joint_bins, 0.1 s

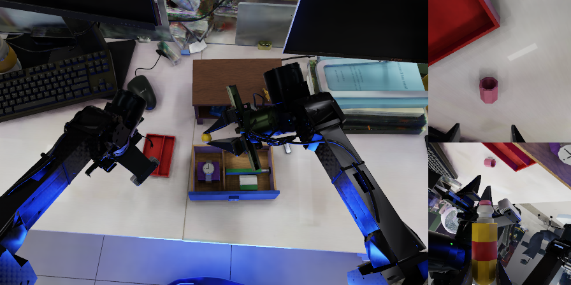R joints 26 119 114 -55 -55 89, 386 22 195, -9 86 -51, -80 -37 -48, 20. L joints -16 108 87 -60 -19 109, 390 251 73, 20 27 -94, -82 57 -1, 40. Camera 145 -5 769, 37 3 -93, 7 -100 0

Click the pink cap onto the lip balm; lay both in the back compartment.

128 128 128 128 128 128 0 128 128 128 129 128 128 117
